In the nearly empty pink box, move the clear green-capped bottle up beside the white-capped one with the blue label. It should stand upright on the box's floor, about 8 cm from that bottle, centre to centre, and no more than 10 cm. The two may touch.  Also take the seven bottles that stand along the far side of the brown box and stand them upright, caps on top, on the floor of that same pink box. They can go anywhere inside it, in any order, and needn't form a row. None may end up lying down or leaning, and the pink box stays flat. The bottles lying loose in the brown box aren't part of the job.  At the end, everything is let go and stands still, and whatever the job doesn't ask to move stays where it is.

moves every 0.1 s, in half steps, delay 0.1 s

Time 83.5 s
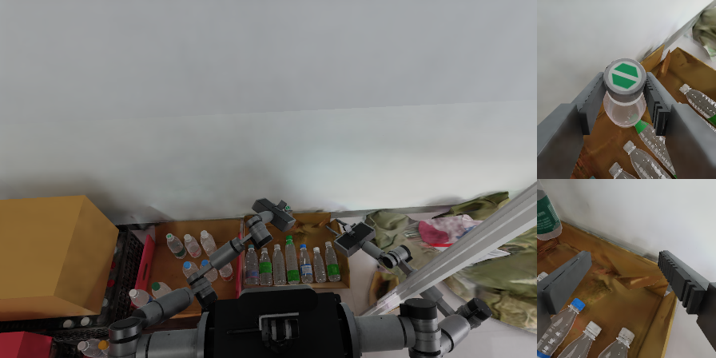C556 R568814402448547572581500559055e655768293 L516792408544571555578500437028e435767323

Re503498500 L421504489500490500490e444528490
L420504487500490500490
Re500500500 L442498492502492499490e452514497
L419502486501490502490
L384500476500486500490
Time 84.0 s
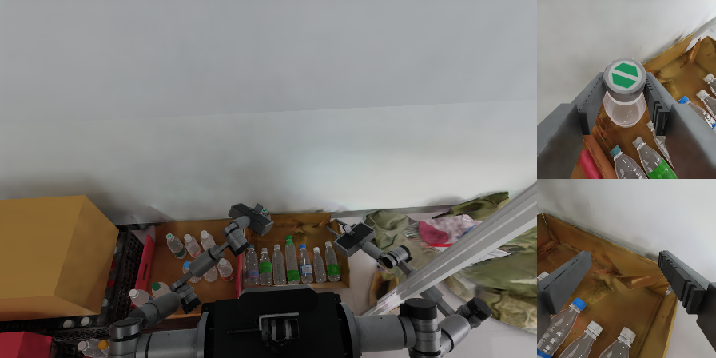C556 R568814402448547571581501559055e655768293 L493792405538571559584500446028e418775319

L363502471501482502490
L366504462500482500490
L374504450500482500490
L375506442500482500490
L406552450500488500490
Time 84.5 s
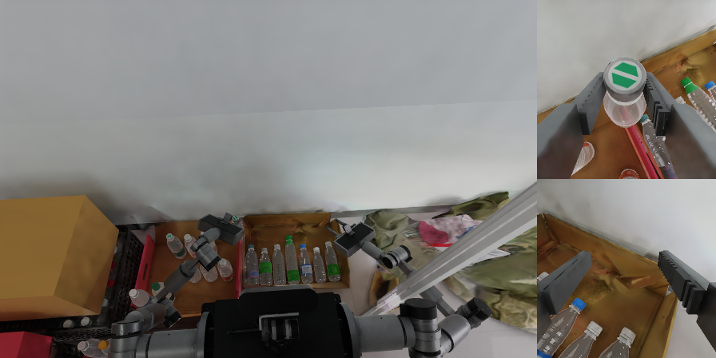C556 R568814402448547571581501559055e655768293 L460792395529571565591500460028e400783307

L434596464500492500490
L467622481
L491632492
L499606496
L499578496
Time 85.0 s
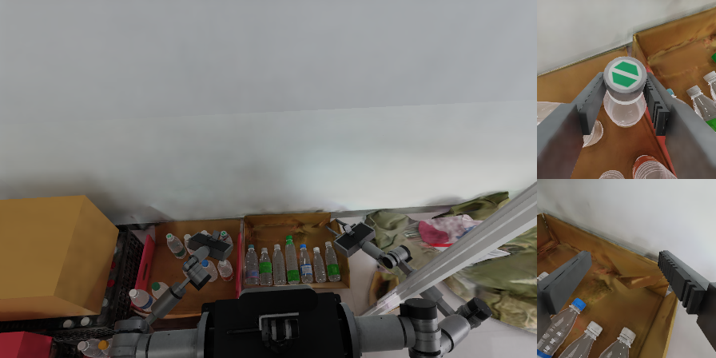C556 R568814402448547571581501559055e655768293 L448819389525571566593500464028e390790285

L500550500
L500534500
L501520502
L500514500
L500504500
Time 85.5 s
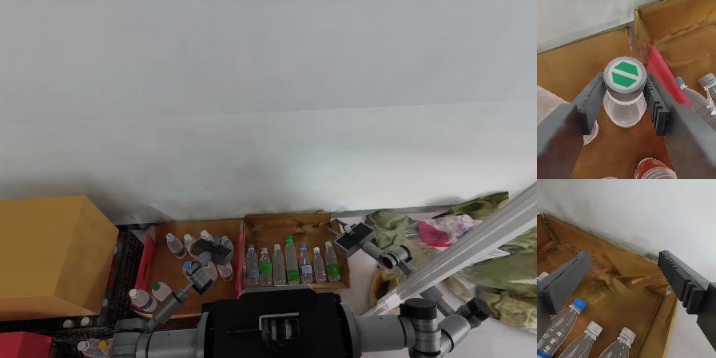C556 R568814402448547571581501559055e655768293 L448830389525571566593500464028e390791280

hold
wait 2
L500500500500500500527
L500500500500500500527
L499488498500500500523
L497476497500500500509
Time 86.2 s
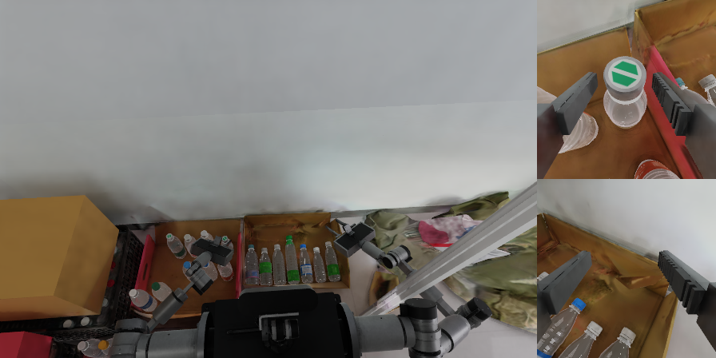C556 R568814402448547571581501559055e655768293 L448829389525570567594500465050e390791280

L496456493
L496440490
L495412486
L494388481
L494404484
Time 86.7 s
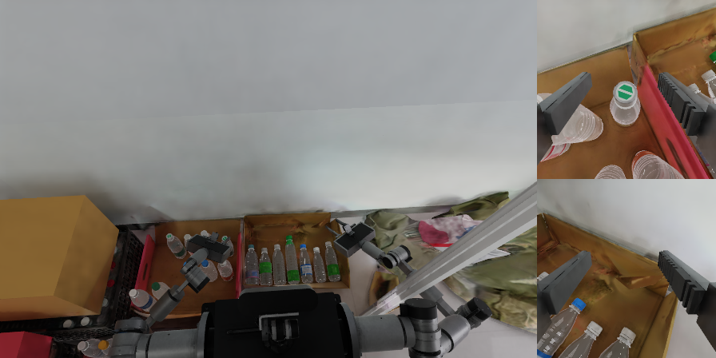C556 R568814402448547571581501559055e655768293 L447812386525570567594500465055e389790284

L496430490
L499464496
L500490500
hold
hold
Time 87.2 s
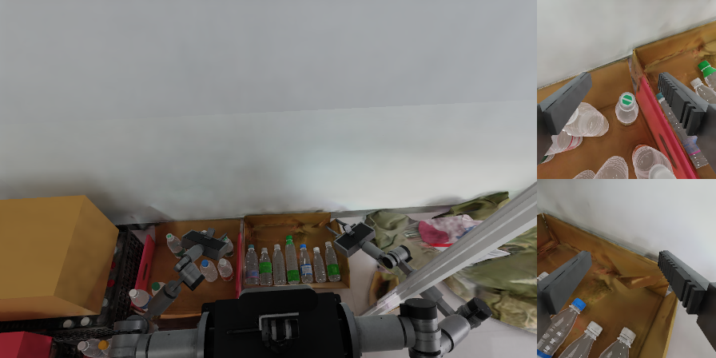C556 R568814402448547571581501559055e655768293 L446799385525570567594501465055e390788291

hold
hold
hold
hold
hold
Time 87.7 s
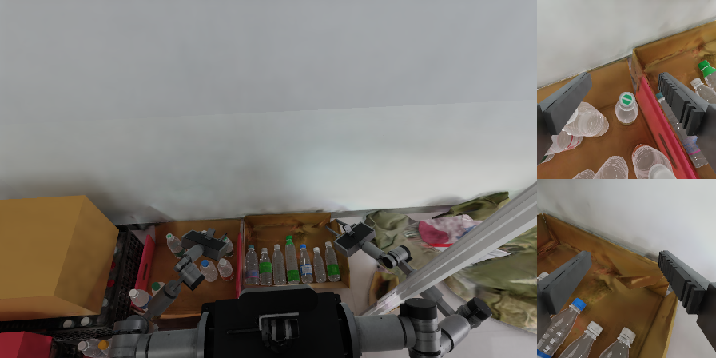C556 R568814402448547571581501559055e655768293 L446800385525570567594500465055e390788291

hold
hold
hold
hold
hold
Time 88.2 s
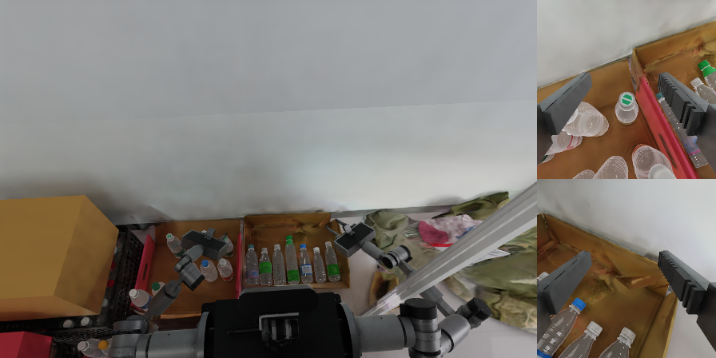C556 R568814402448547571581501559055e655768293 L446800385525570567594500465055e390788291

done
